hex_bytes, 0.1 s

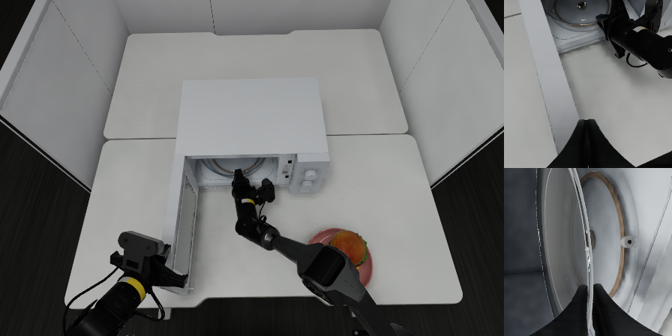R -58 899 443, -19 36 91, 9 93 -35, 4. L -205 691 155, 21 71 67, 95 0 -30, 0. Camera 995, -2 89 46, 100 2 0

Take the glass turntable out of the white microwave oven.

7FD808804800800800FFF800800800800800800FFF
